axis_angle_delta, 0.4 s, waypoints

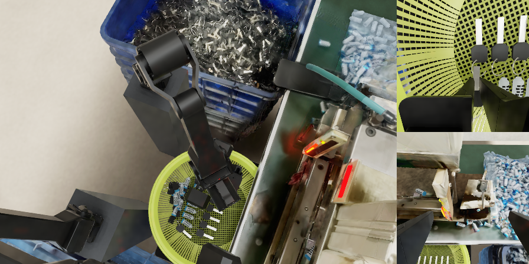R 350 -202 287, 77 0 -63, 1 -100 0, 86. L 240 29 -87, 8 1 -100, -6 -100 -2, 5. Camera 244 -73 767, -10 24 -97, 93 38 0

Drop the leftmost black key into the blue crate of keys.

right position: 0.0 0.0 0.0
left position: -1.5 4.7 6.9; rotation: -0.01 -0.01 1.00 3.8; gripper: 0.0
